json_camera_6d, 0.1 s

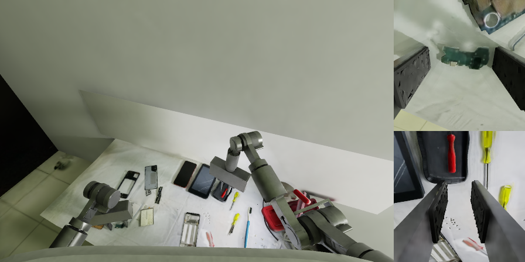R 134 276 875, -1 73 69, 83 39 -40, 22. L -352 426 843, -1 73 69, 98 -12 14, 60. Base. Camera 904, 1 -73 -69
{"right": {"position": [0.134, 0.276, 0.875], "rotation": [0.558, -0.565, 0.607, 0.830, 0.388, -0.401], "gripper": 0.022}, "left": {"position": [-0.352, 0.426, 0.843], "rotation": [-0.187, -0.677, 0.711, 0.982, -0.122, 0.142], "gripper": 0.060}, "base": [0.000, 0.000, 0.000]}

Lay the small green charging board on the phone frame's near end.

{"right": {"position": [0.134, 0.276, 0.875], "rotation": [0.557, -0.566, 0.607, 0.830, 0.388, -0.401], "gripper": 0.021}, "left": {"position": [-0.352, 0.426, 0.843], "rotation": [-0.187, -0.677, 0.711, 0.982, -0.122, 0.142], "gripper": 0.020}, "base": [0.000, 0.000, -0.001]}
